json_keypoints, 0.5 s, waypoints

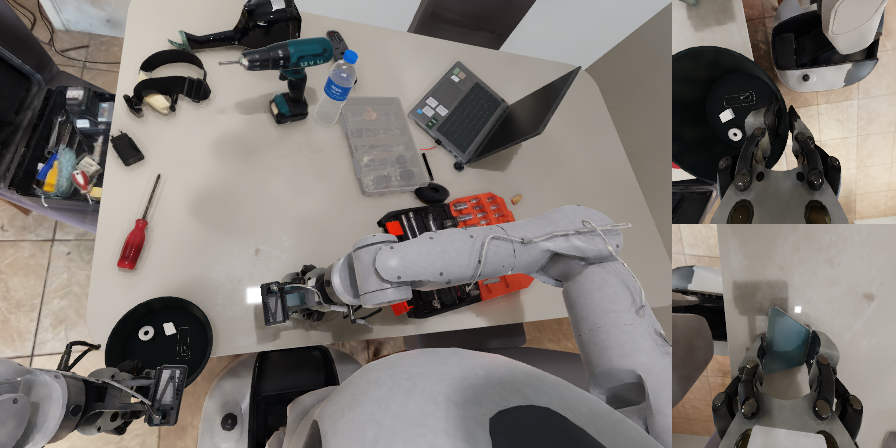R 230 89 27, -6 42 -91, 99 12 -1, 59. L 88 318 69, -8 -52 -85, -99 12 2, 10. Camera 162 191 705, 31 -28 -91, -8 -96 27
{"right": {"points": [236.6, 38.0, 135.3, 190.6, 83.8, 26.9, 269.2, 93.4, 26.5]}, "left": {"points": [97.5, 379.9, 171.1, 73.5, 319.5, 69.1, 103.0, 315.9, 68.6]}}

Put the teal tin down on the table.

{"right": {"points": [236.6, 38.0, 135.4, 211.0, 86.3, 26.9, 248.5, 90.9, 26.7]}, "left": {"points": [150.0, 377.5, 165.1, 134.9, 315.2, 63.1, 154.9, 313.6, 63.1]}}
